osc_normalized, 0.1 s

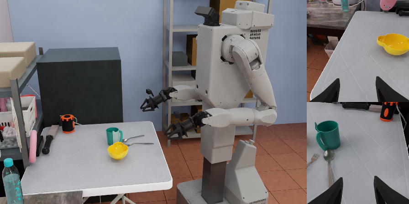R 445 -233 163, 91 3 -42, 2 -100 -1, 42. L 458 233 181, 94 -1 -34, -2 -100 -2, 48. Camera 1050 1641 931, -32 -88 -34, -94 34 0

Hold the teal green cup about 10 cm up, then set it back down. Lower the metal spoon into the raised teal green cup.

[0.021, 0.088, -0.097, -0.017, 0.133, 0.065, 0.11, 0.052, -0.120, -0.029, -0.008, -0.005, -0.059, -0.13]
